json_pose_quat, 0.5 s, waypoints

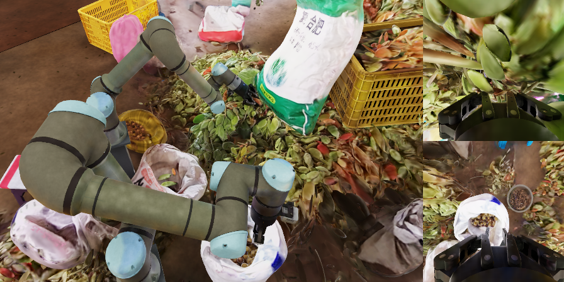R 390 -437 532, -7 -8 -99, -55 -83 10, 35. L 807 302 339, 68 -33 -65, 59 78 22, 37. Camera 135 -687 1368, 24 60 -76, 93 -36 1
{"right": {"position": [0.390, -0.437, 0.532], "rotation": [0.048, 0.956, -0.290, -0.023], "gripper": 0.035}, "left": {"position": [0.807, 0.302, 0.339], "rotation": [0.414, 0.331, 0.847, -0.033], "gripper": 0.037}}

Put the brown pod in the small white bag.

{"right": {"rotation": [0.048, 0.956, -0.289, -0.023], "gripper": 0.034}, "left": {"position": [0.756, 0.321, 0.385], "rotation": [0.411, 0.347, 0.842, -0.037], "gripper": 0.036}}
